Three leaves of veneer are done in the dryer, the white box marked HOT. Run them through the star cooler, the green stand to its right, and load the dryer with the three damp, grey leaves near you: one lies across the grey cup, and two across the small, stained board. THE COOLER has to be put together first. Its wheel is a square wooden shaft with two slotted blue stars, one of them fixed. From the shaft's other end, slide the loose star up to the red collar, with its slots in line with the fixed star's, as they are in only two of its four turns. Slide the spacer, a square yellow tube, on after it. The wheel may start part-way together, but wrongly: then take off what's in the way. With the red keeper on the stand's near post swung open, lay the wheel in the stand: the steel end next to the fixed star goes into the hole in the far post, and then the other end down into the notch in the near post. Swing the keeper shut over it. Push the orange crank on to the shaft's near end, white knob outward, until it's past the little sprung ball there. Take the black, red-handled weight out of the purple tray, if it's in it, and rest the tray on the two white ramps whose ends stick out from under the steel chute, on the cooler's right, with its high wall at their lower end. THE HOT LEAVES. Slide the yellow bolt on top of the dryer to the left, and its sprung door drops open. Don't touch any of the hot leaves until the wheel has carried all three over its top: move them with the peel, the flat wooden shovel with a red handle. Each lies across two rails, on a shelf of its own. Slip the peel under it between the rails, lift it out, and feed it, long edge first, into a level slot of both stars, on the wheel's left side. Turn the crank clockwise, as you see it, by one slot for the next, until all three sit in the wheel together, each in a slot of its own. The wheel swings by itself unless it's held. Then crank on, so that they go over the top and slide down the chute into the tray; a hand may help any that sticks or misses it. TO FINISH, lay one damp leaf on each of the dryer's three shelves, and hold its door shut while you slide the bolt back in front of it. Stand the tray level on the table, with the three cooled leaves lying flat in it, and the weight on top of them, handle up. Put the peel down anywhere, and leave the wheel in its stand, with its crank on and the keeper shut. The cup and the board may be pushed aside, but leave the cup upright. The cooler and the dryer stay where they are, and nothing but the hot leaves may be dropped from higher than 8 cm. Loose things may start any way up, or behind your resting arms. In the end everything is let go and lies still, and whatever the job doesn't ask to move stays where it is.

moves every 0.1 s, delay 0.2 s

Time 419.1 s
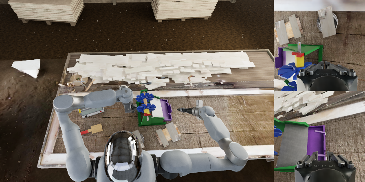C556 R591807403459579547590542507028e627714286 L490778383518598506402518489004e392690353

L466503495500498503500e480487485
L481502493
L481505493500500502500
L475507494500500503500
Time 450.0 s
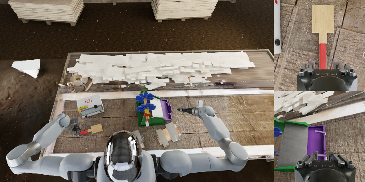C556 R591807403459579547590542507028e627714286 L376838362516599505528500404052e343719285

L500514497499500500489
L498507499500500501493
L500507498
L500505497500499500466
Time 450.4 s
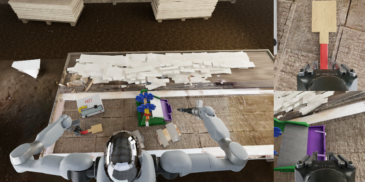C556 R591807403459579547590542507028e627714286 L377845363515599506528501404036e344723288

L500503498499499500466
L499502497499500500477
L499502498499500500480
L499502498500500500480
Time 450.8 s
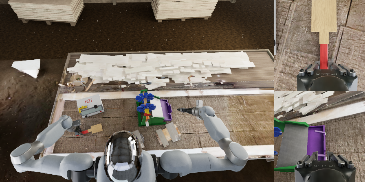C556 R591807403459579547590542507028e627714286 L378846363515599506529501404022e344723288

L498502498500500501480
L498489498
L499477497
L499468500
